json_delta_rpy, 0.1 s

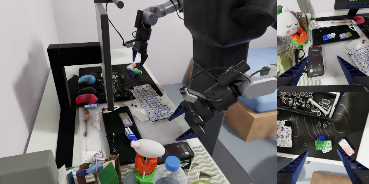R 207 -424 77, 27 5 -96, 19 -98 1, 99. L 231 219 91, 77 -13 -62, -15 -99 2, 103. Camera 500 722 574, -22 -83 -51, -97 25 1

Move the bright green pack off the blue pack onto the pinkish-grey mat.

{"right": {"position": {"x": -0.1, "y": -1.8, "z": -2.7}}}
